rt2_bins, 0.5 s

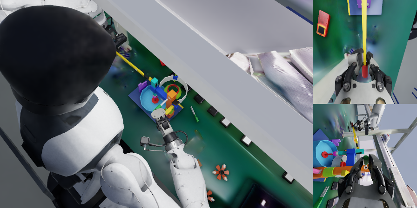R 253 -113 268, 28 96 7, 2 -8 100, 16. L 354 302 180, 0 -43 -90, -100 0 0, 8. Camera 54 -318 1131, 24 25 -94, 71 -70 0

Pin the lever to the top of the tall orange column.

0 128 128 128 128 128 128 255 128 115 130 128 128 128 255
